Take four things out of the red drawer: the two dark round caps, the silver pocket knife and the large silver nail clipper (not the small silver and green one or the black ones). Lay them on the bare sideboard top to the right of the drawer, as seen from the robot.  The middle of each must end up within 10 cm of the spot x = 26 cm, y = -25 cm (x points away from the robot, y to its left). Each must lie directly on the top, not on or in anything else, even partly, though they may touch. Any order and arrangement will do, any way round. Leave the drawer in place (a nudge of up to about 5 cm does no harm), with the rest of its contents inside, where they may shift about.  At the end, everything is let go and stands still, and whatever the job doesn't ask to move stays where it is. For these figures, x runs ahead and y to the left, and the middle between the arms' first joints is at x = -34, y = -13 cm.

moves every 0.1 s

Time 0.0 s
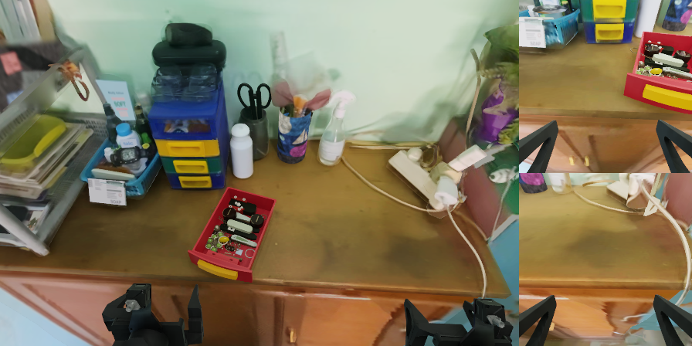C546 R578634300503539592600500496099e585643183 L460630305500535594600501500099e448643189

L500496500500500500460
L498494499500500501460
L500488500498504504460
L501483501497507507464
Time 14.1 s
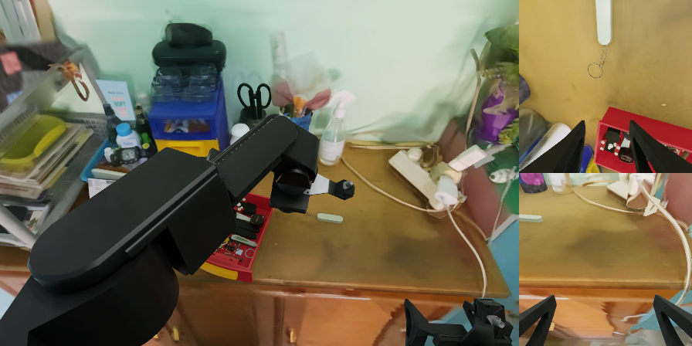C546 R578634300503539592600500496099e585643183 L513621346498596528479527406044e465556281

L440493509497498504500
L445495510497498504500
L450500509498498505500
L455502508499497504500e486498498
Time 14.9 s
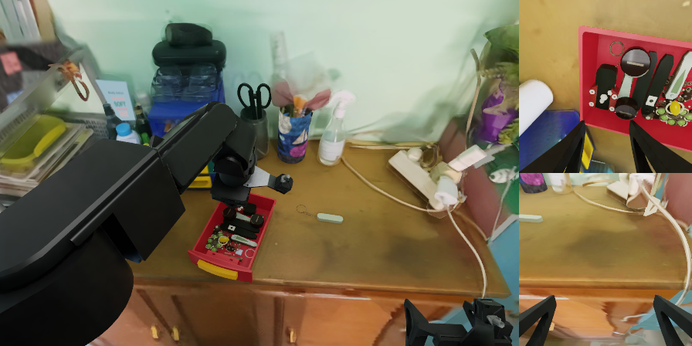C546 R578634300503539592600500496099e585643183 L488622349492597523479521404044e455553280

L492498502
L494498502
L495497501
L496497501
L495498501
L495498501
L496497501
L496497501
L496497501
L496497501
L496497501
L495499501
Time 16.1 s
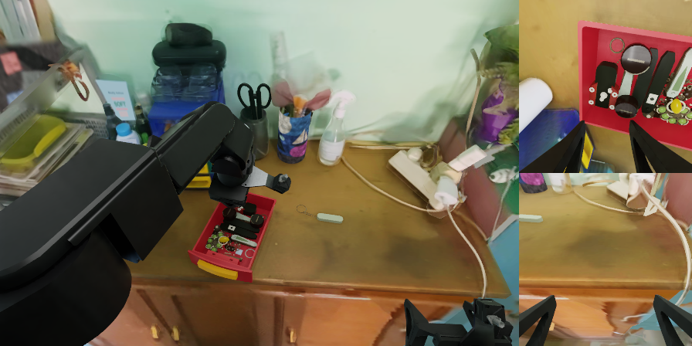C546 R578634300503539592600500496099e585643183 L487622350493597523479521404044e454553280

L496499500
L498500500
hold
hold
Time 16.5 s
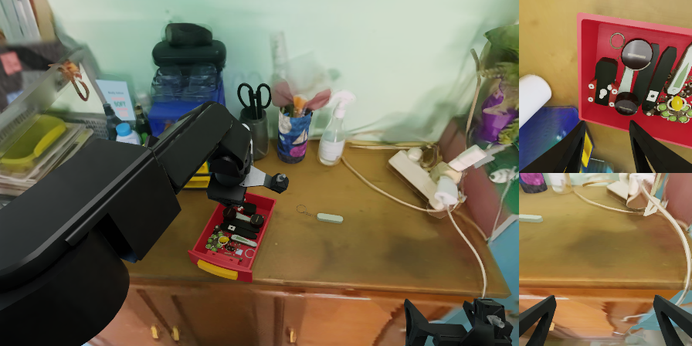C546 R578634300503539592600500496099e585643183 L486622350492597523480521404044e454553280

hold
L499502499
L499505497499500500500
L499505497
L500505497499500501500
L499507496
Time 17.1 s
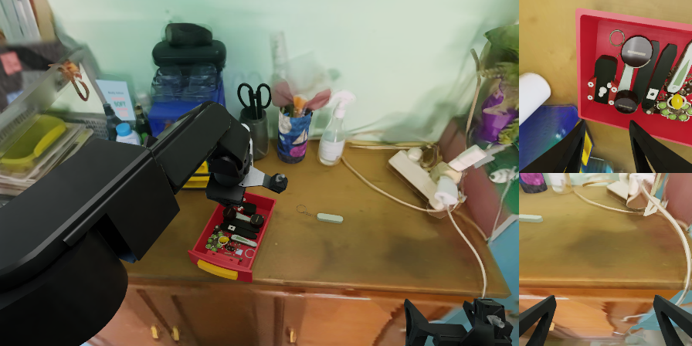C546 R578634300503539592600500496099e585643183 L485622350491597523480521404044e453554280

L500509495498500500500
L500512494
L499512494497500500500
L500511494e503501500
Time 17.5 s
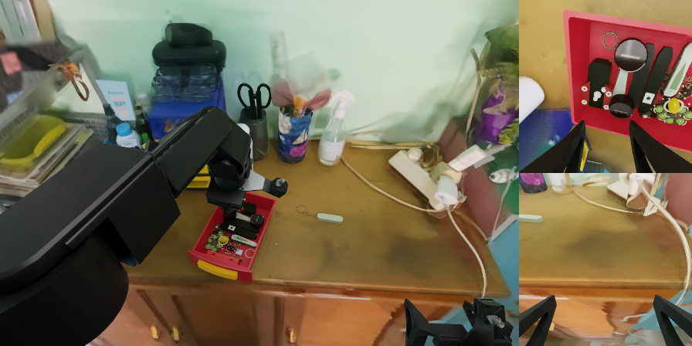C546 R578634300503539592600500496099e585643183 L486625348492597521479519404044e453555280

L500510496
L498509497
L500506497499500501500
L499509495
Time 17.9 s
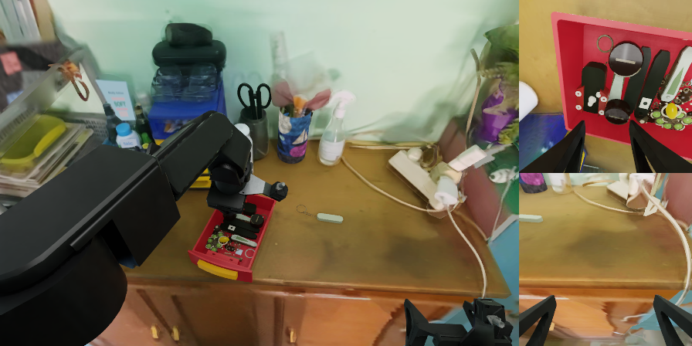C546 R578634300503539592600500496099e585643183 L485626347491598520480518404044e454555280

L499512495498500500500
L500512494
L499511494498500500500
L499511494498500501500
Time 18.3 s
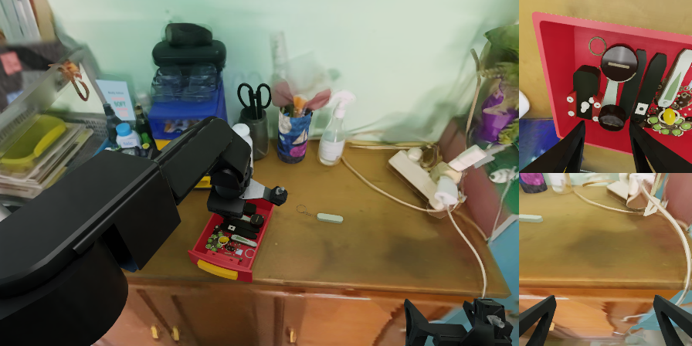C546 R578634300503539592600500496099e585643183 L485629346491598518480516403044e454556280

L499510495e503502500
L500511494497501500500
L498509495
L500506498
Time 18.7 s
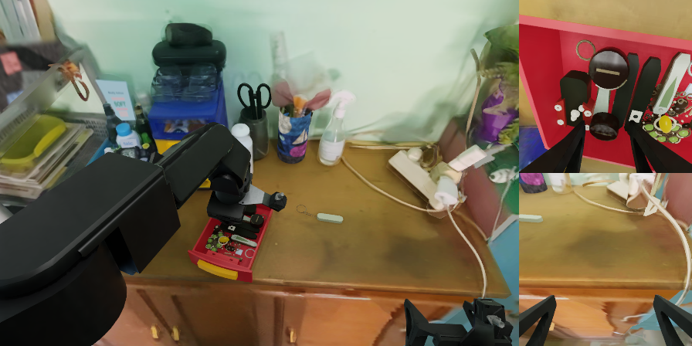C546 R578634300503539592600500496099e585643183 L485632345492598516479514403044e454556280

L500508496
L501511494498500500500
L500511494
L500500500500500500500
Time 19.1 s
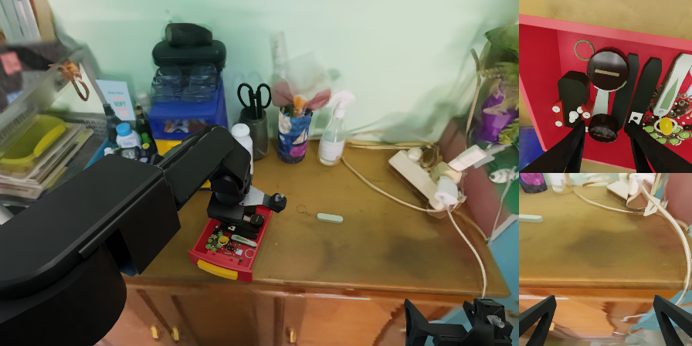C546 R578634300503539592600500496099e585643183 L485632345491598517480514403044e454557280

L500500500
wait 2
L500500500500500500460
L500500500500500500460
L500500500500500500471
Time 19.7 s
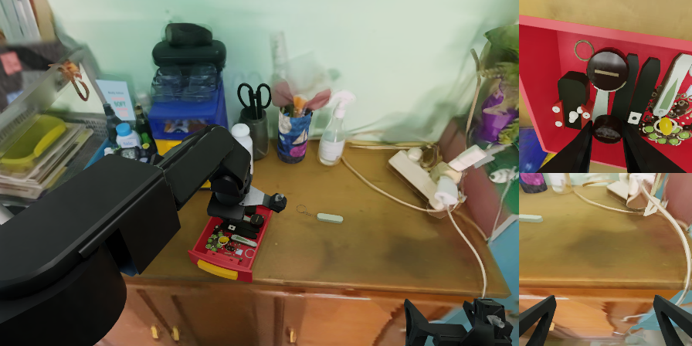C546 R578634300503539592600500496099e585643183 L485632344491598516479514403029e454557280

L500500500500500500472
L500500500500500500472
hold
L499490500
L499480500
L510468497
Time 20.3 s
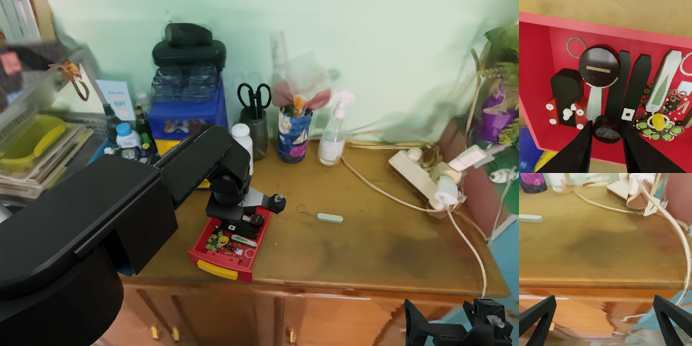C546 R578634300503539592600500496099e585643183 L485630343490599514481512403029e453556280

L522456496
L546464492503502499490
L560482485502502499490
L569497478501504499490
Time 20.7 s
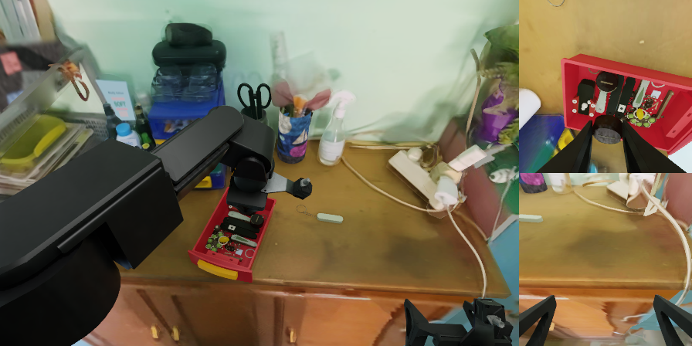C546 R578634300503539592600500496099e585643183 L498618340489598516484515402029e455553280

L577501475501505499490
L573505472499504499490
L567508473499503499490
L559512477e540500500
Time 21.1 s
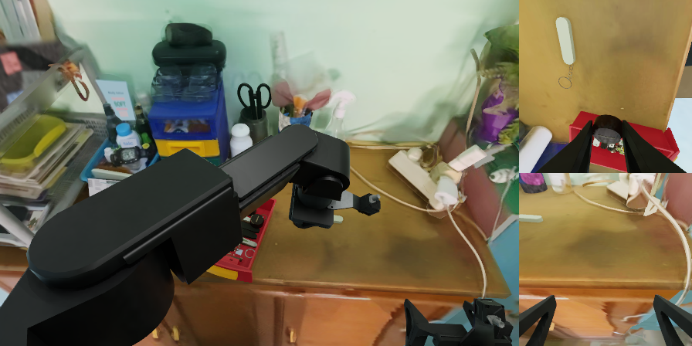C546 R578634300503539592600500496099e585643183 L525619331492598517483516403029e468555281

L554515479e541499498
L538521486501502502490
L530526490
L515530493
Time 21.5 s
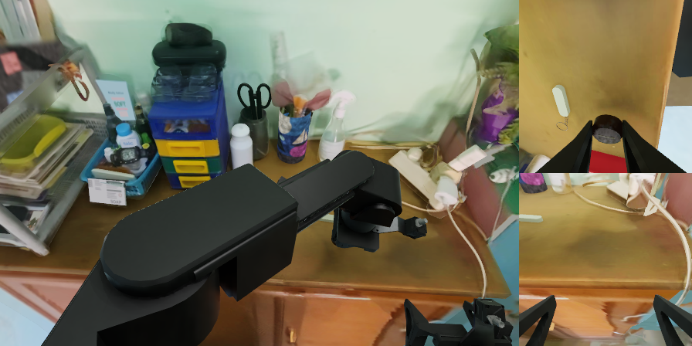C546 R578634300503539592600500496099e585643183 L540626325493598518481517403029e480556280

L506533494
L502523498
L504516498e511504498
L504510498
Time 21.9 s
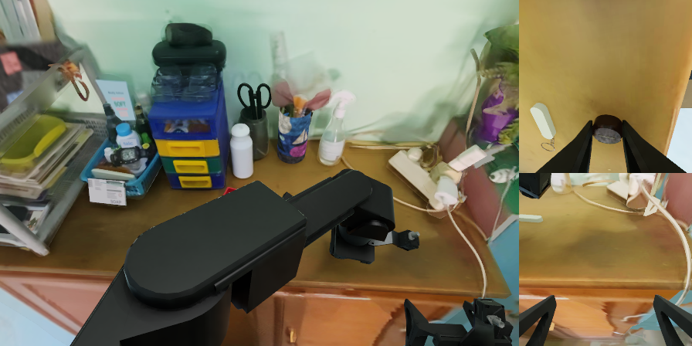C546 R578634300503539592600500496099e585643183 L540634325492598518481516403029e483560279

L502506498
L503502498
L503502498
L503502498
L503502498
L503502498
L503502498
L503502498
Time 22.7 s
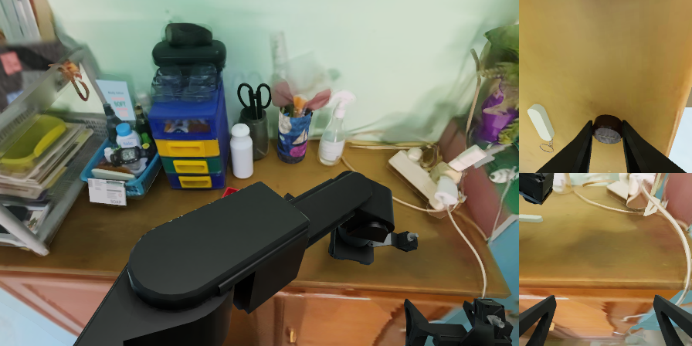C546 R578634300503539592600500496099e585643183 L540635325492598518482516403029e484560279

L503502498
L502502498
L501502498
hold
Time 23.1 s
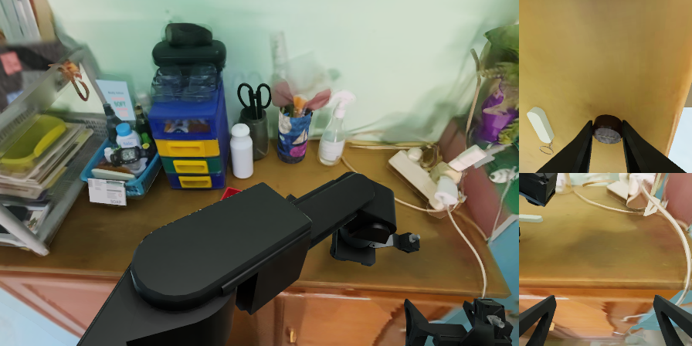C546 R578634300503539592600500496099e585643183 L541635325492598518481516403029e484561279

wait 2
L500500499500500500516
L500500499500500500516
L500500500500500500514
hold
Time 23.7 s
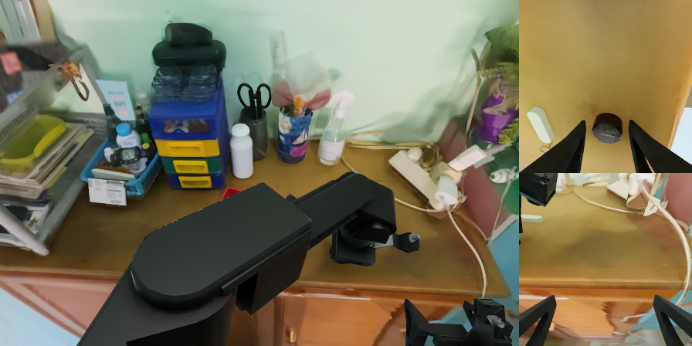C546 R578634300503539592600500496099e585643183 L541635325492598518482516403043e484561279

hold
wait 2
L498487500
L496474501
L482459511500502495500
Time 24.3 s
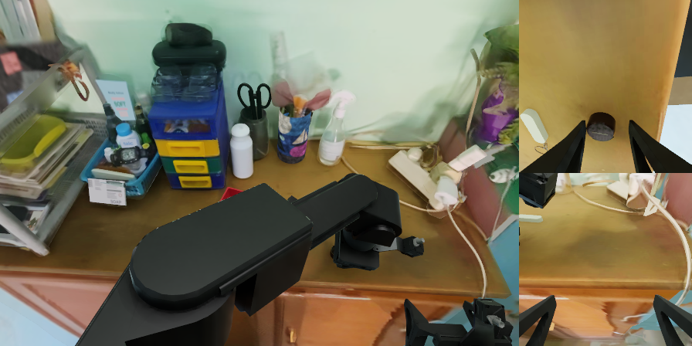C546 R578634300503539592600500496099e585643183 L541635322491598515481513403043e484560279

L465447524502502490500
L443453537503499489500
L436469536502500489500
L440486532501500490500
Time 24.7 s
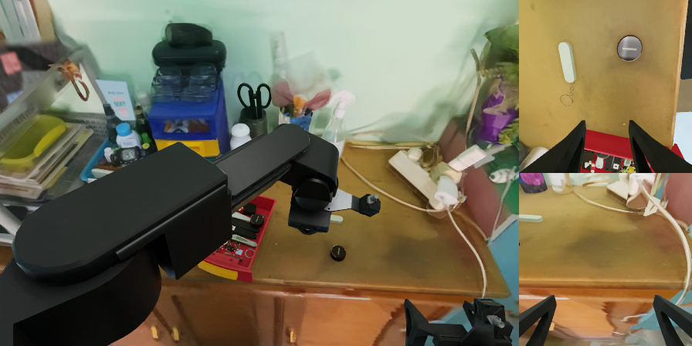C546 R578634300503539592600500496099e585643183 L522621333508599515477516404043e464552281

L444492531501499490500
L449497529501497492500
L454499526501497493500
L466500520501498496500
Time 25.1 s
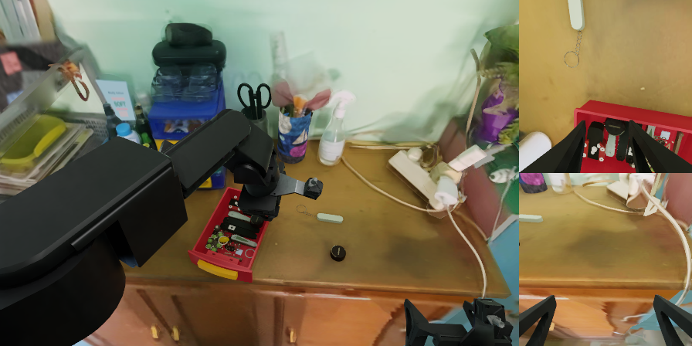C546 R578634300503539592600500496099e585643183 L505623342519597514477518404043e455552280

L475499515500497499500
L484498511
L489495509502497500500e497499500
L495494505e497499499
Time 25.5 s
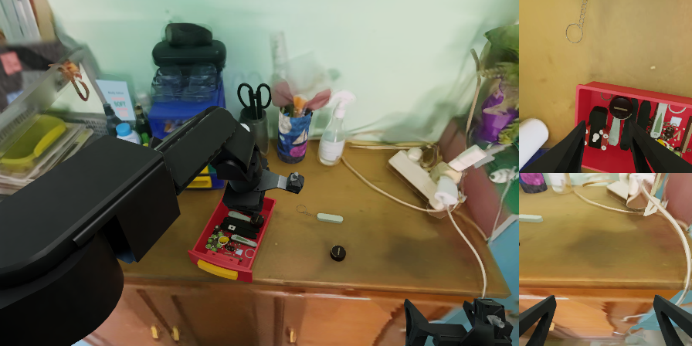C546 R578634300503539592600500496099e585643183 L499624345518597515480518404043e455552280

L498494503
L500494502
L500494502
L499494502
L499494503
L500494502
L499494503
L499494502
L499495503
L499495502
L498494503
L499494503
L499494503
L498495503
L497495503
L497495503
L498494503
L498494503
L498494503
L498495503
L498495503
L498495503
L498494503
L498494503
L499498502
L499501502501500499500
L499502502
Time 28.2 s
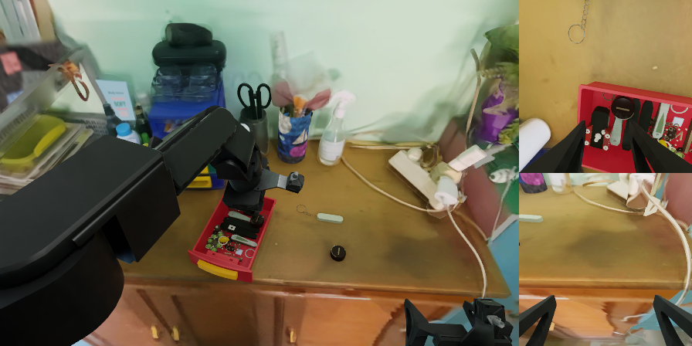C546 R578634300503539592600500496099e585643183 L499624345519597515480519404043e455552280

L499502502
L499504502501500499500
L499503501
L499506498
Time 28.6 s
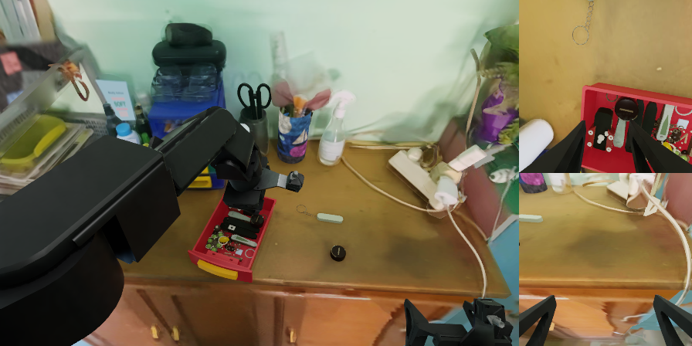C546 R578634300503539592600500496099e585643183 L500624346520596517480521404043e455552280

L499508497498499499500
L500508495
L499507497
L499507497
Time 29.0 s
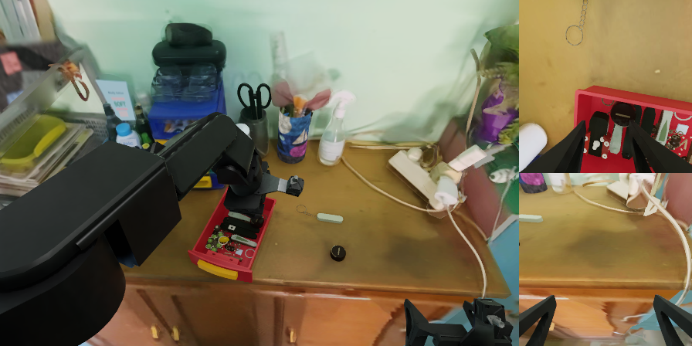C546 R578634300503539592600500496099e585643183 L500627345520597516480520404043e455553280

L499508496498500500500
L498508496
L498507497
L497507497498499500500
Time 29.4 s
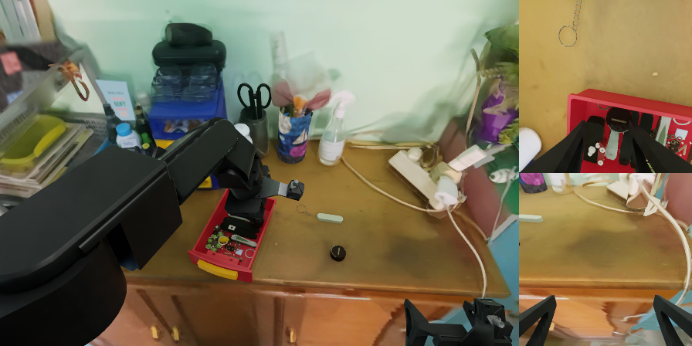C546 R578634300503539592600500496099e585643183 L500628344520597514480519404043e455554280

L498508496
L498508497
L497508497
L499510495498500499500
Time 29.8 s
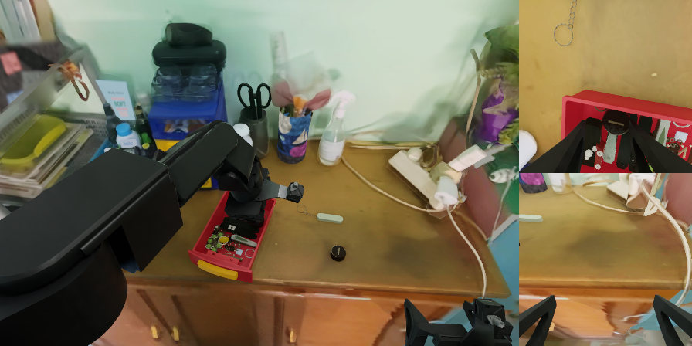C546 R578634300503539592600500496099e585643183 L500630344521597514480518404043e455555280

L500500500500500500500
L500500500500500500500
L501499499
hold
L499497501
L499494501
L497495500500499501500
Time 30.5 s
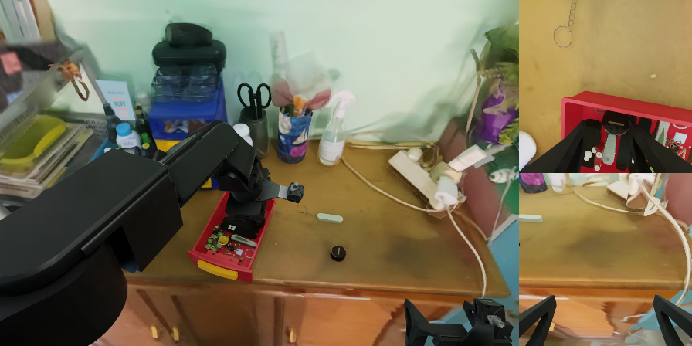C546 R578634300503539592600500496099e585643183 L500630343520597513480517404043e455555280

L496497497498499503500
L498501495
L499504497499500500500
L499503498
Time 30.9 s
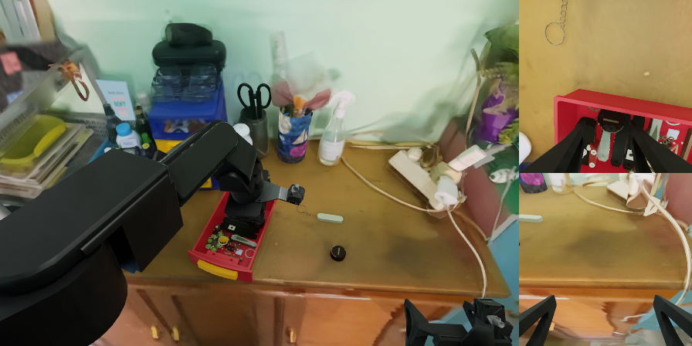C546 R578634300503539592600500496099e585643183 L500630342518598511480515403043e455555280

L500506497
L499508496499500500500
L499510494498500500500
L499509495
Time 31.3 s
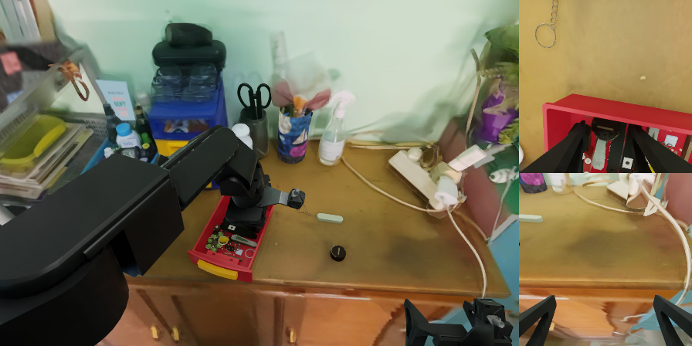C546 R578634300503539592600500496099e585643183 L500632341518598510480514403043e455557280

L499508496498500500500
L499507496
L498505498
L496504499
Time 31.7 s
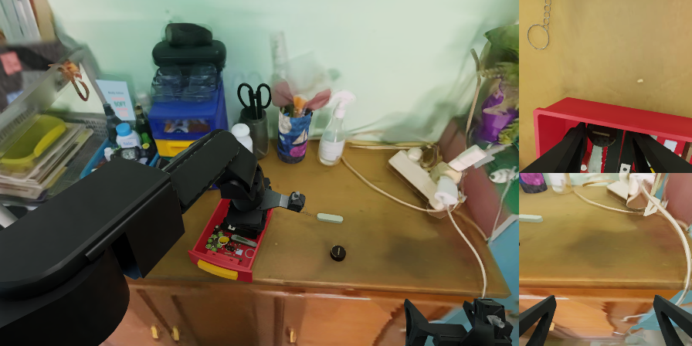C546 R578634300503539592600500496099e585643183 L501633340519598509480513403043e455558280

L497503498
L498503498
L498503499
L498503499
L498503499
L498503499
L498503498
L498503499
L498503499
L498503499
L497503499
L498503499
L498503499
L498503499
L497503499
L497503499
L497503499
L498503499
L498503499
L497503499
L497503499
L498503499
L498503499
L497503499499499500460
L497503499499500500460
L497503499500499500473
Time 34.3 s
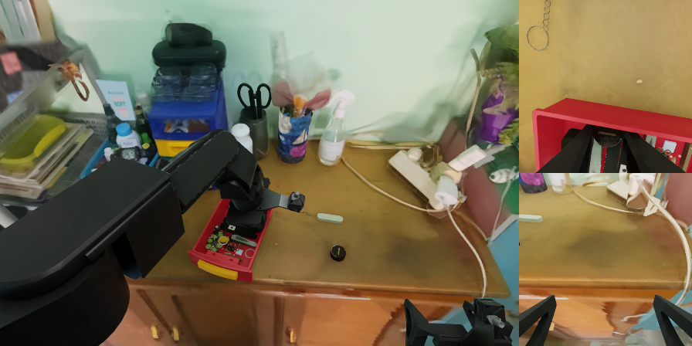C546 R578634300503539592600500496099e585643183 L500634340519598509480513403028e455558280

L495503500500499501473
L498503498499500500473
L497492500
L496481500
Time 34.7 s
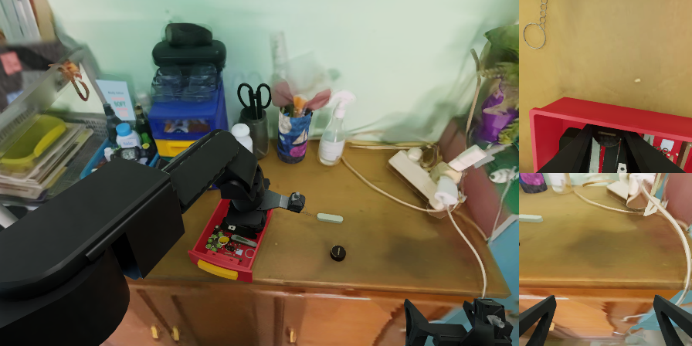C546 R578634300503539592600500496099e585643183 L500633339518598507480511403028e455557280

L498462502
L499447503
L525450500504500499490
L550468491504500499490
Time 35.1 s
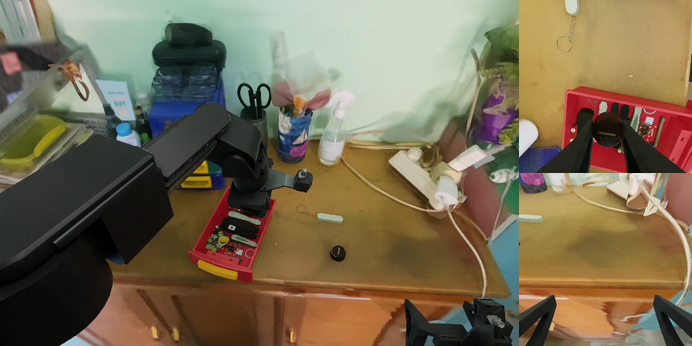C546 R578634300503539592600500496099e585643183 L504618339517598509484512402028e454551280

L565492478501503499490
L575503473500505499490
L572507473500504499490
L565508475500503499490e535516502
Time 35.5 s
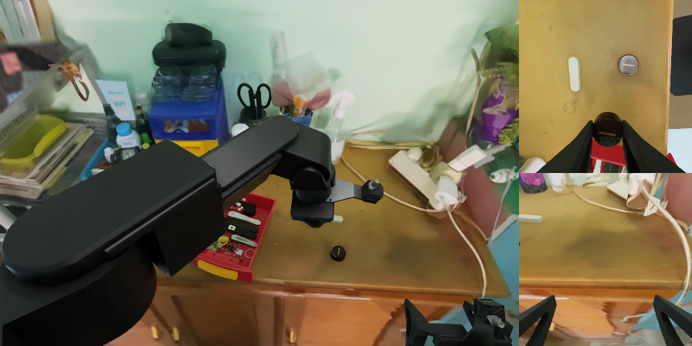C546 R578634300503539592600500496099e585643183 L530618330518598511482514403028e465553281

L556512479e534518500
L555514481
L541521486
L527527492
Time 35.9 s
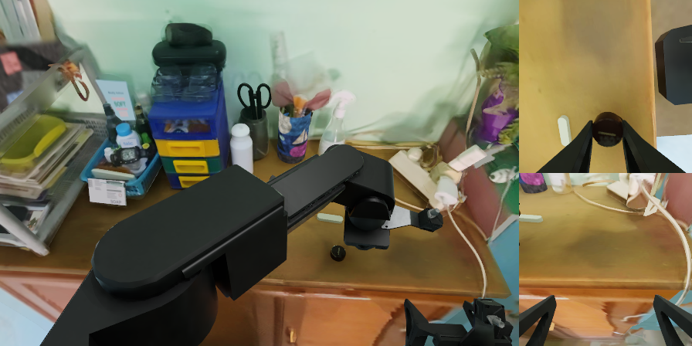C546 R578634300503539592600500496099e585643183 L551624322520597510479514403028e478558280

L513530497
L504529499
L498521502
L500515500
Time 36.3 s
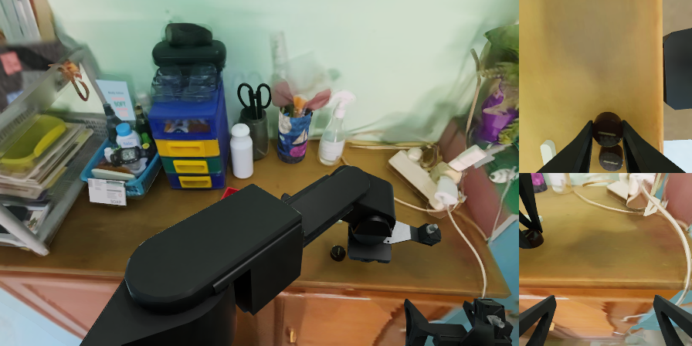C546 R578634300503539592600500496099e585643183 L553633322520598510480514403028e483563279

L500510500
L500507500
L500504500
L500502500
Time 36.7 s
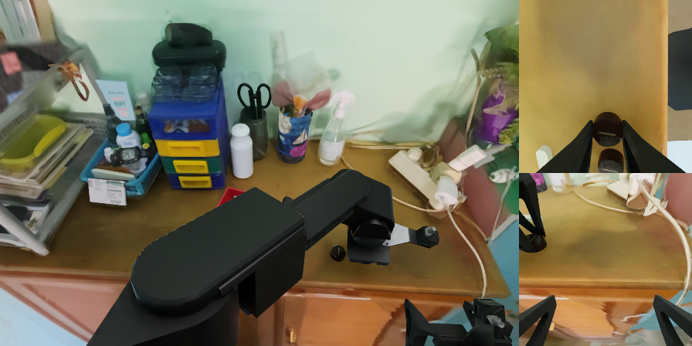C546 R578634300503539592600500496099e585643183 L553635322520598510481514403028e484564279

L500502500
L500502499
Le497504500
L500502499
L502502498
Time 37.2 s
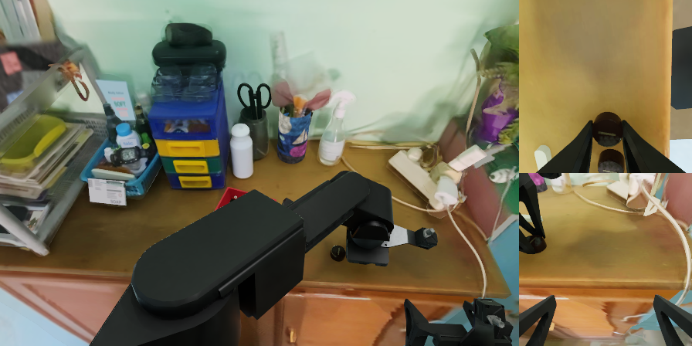C546 R578634300503539592600500496099e585643183 L552636323518598511481514403028e484565279

hold
hold
L501499499500499499514
L501499499500499499511
L500500499500500499510
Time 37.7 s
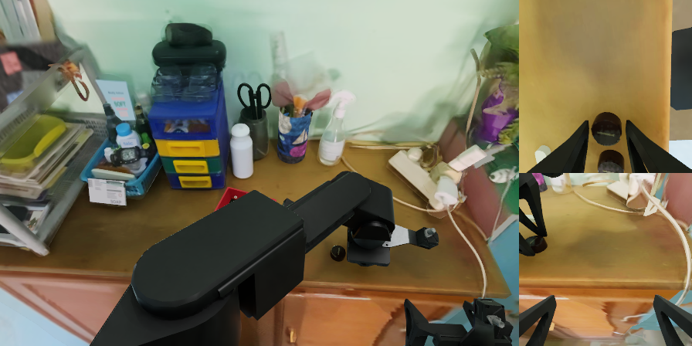C546 R578634300503539592600500496099e585643183 L553635322519598511481514403037e483565279

hold
hold
hold
hold
L498488500
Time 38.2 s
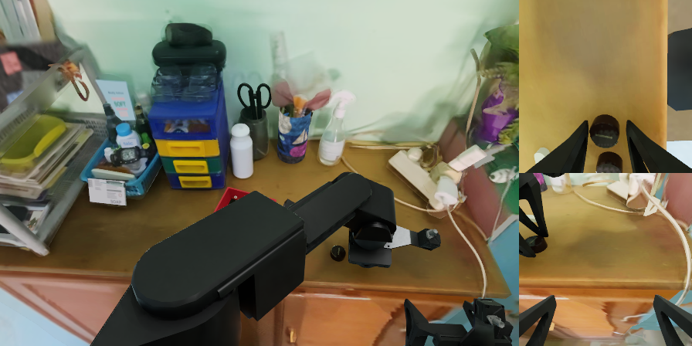C546 R578634300503539592600500496099e585643183 L553635321519598510481514403038e483565279

L494476502
L477463512502502501500
L461455521505503502500
L444457534507502502500
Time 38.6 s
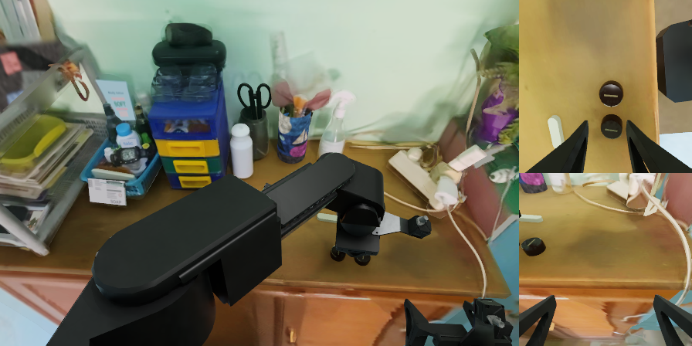C546 R578634300503539592600500496099e585643183 L546627323518598509478513403038e476561280

L435469534507503502500
L433485532506503503500
L435490530505503502500
L442494529505502502500e473494498
